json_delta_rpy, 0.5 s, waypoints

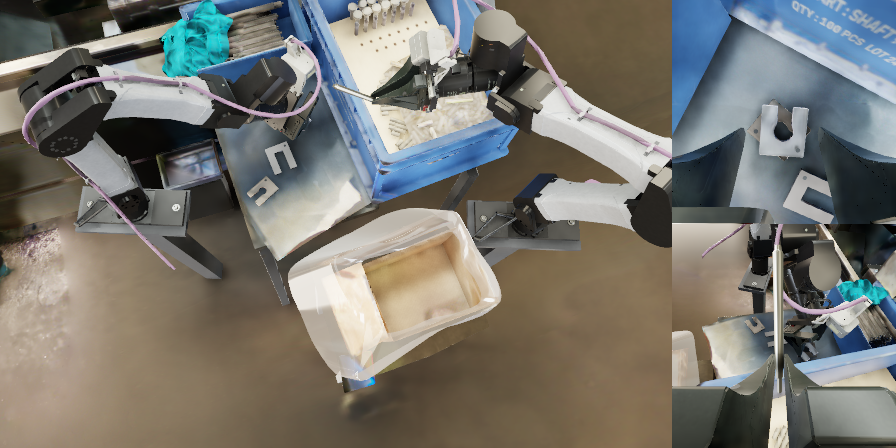R 134 -79 251, -13 98 -13, 98 15 12, 8. L 210 86 38, 52 -44 -73, -63 -78 2, 73. Camera -294 -30 1024, 26 1 -97, 4 -100 0

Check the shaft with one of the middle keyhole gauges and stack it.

{"right": {"position": {"x": 0.1, "y": 0.1, "z": 0.2}, "rotation": {"roll": 0.1, "pitch": 0.1, "yaw": 0.0}, "grip": 0.00}, "left": {"position": {"x": -3.5, "y": -3.7, "z": 12.7}, "rotation": {"roll": -1.3, "pitch": -1.5, "yaw": -5.1}, "grip": 0.85}}
